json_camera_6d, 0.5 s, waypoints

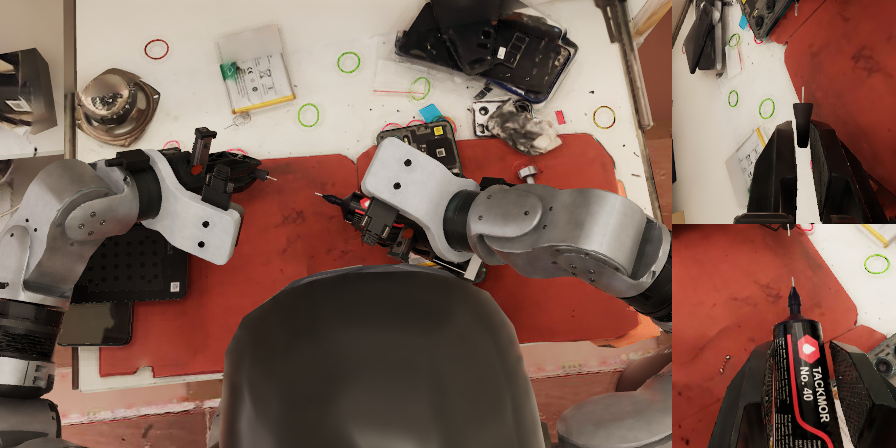R 30 -12 694, -65 -11 75, 42 -88 24, 31. L -77 -46 715, 71 -20 67, -26 82 51, 8. Camera 731, 0 -26 -97
{"right": {"position": [0.030, -0.012, 0.694], "rotation": [-0.629, -0.470, -0.619, 0.418, -0.876, 0.240], "gripper": 0.031}, "left": {"position": [-0.077, -0.046, 0.715], "rotation": [0.653, 0.537, -0.533, -0.258, 0.820, 0.511], "gripper": 0.008}}

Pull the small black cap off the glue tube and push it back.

{"right": {"position": [0.030, -0.012, 0.694], "rotation": [-0.629, -0.470, -0.619, 0.419, -0.876, 0.239], "gripper": 0.000}, "left": {"position": [-0.064, -0.042, 0.710], "rotation": [0.654, 0.537, -0.532, -0.251, 0.818, 0.518], "gripper": 0.000}}
